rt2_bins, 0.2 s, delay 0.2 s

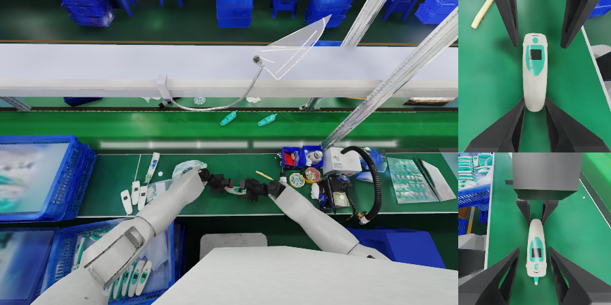R 379 -23 65, 16 70 -70, 98 -19 3, 52. L 400 55 18, -11 -56 -82, -98 19 1, 31. Base. Camera 159 59 963, 44 -2 -90, -2 -100 2

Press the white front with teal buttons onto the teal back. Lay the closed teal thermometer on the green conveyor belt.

0 124 118 146 130 127 129 103 134 121 139 127 125 131 195 128 128 128
